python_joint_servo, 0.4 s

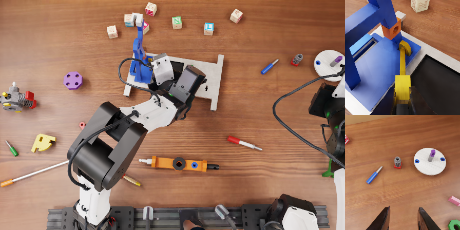R joints -18 55 48 -31 0 0, 299 -342 235, 75 -23 -62, -29 -96 0, 27. L joints -38 117 64 -3 -47 -46, 427 83 58, 75 35 -56, 41 -91 -1, 13. Camera 37 35 886, 30 0 -95, -1 -100 -1
right.servo_j([-0.307, 0.962, 0.843, -0.547, -0.008, -0.007])
right.gripper.move(0.027)
left.servo_j([-0.656, 2.039, 1.117, -0.047, -0.827, -0.806])
left.gripper.move(0.013)

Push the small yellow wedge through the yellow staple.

right.gripper.move(0.026)
left.servo_j([-0.634, 1.997, 1.036, 0.074, -0.762, -0.695])
left.gripper.move(0.000)
